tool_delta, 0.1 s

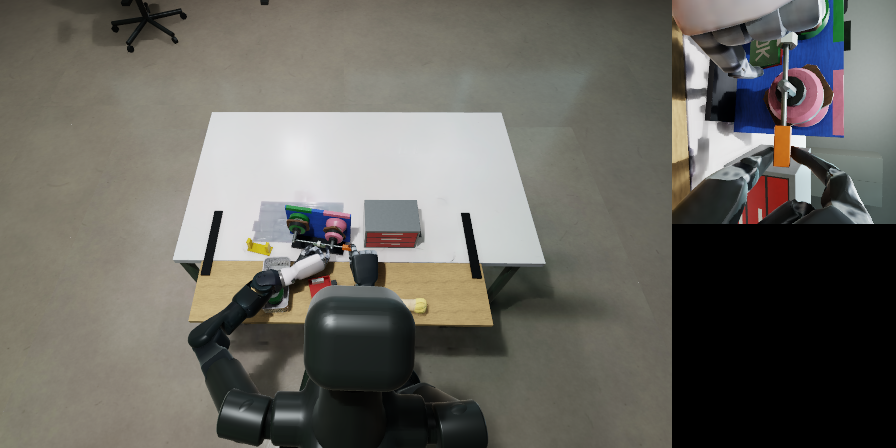R 28 1132 623, -27 30 92, 2 -95 32, 12, tips 8 95 172, 9 129 185, -5 90 119, -23 94 124, -42 95 121. L -74 1166 645, 16 10 98, 99 1 -16, 39, tips -14 107 165, -14 169 173, 1 110 113, 22 112 112, 38 116 113. Camera 1257, -1 85 53, 100 1 0

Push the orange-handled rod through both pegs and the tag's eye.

R507501503499500500488t500500500l500500500 L500500500500500500461t500499500i500500500l500500500
